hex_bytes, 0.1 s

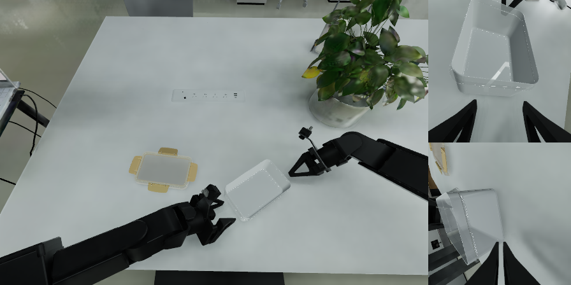R 240 547 200, -72 66 -22, 62 75 23, 5. L 32 540 86, 78 56 27, 50 -30 -81, 55. Base. Camera 593, 0 87 49, 100 0 0

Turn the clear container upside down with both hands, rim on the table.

8167F080E81680F803F2D7F67FB80B8077F47F7723800800800
